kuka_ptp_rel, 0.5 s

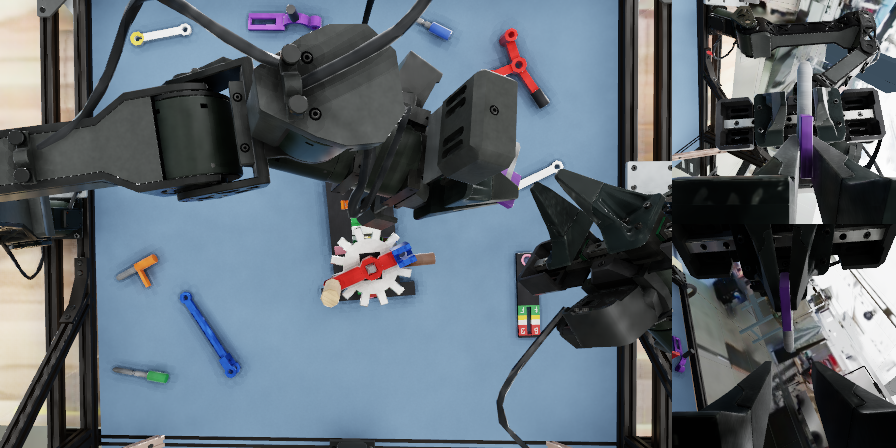R joints 29 58 33 30 74 -69, 26 -175 324, 70 72 4, 30 -35 89, 23. L joints 8 111 104 -13 20 -101, 21 -121 343, -23 -93 -29, 23 -34 91, 6. Camera 4 2 697, -2 3 -100, 0 -100 -3

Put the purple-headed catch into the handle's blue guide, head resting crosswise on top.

R: GRIP(23.3)
L: PTP_REL {A1 -11.68, A2 -2.56, A3 3.85, A4 -12.58, A5 -22.07, A6 22.91}
L: GRIP(0.0)
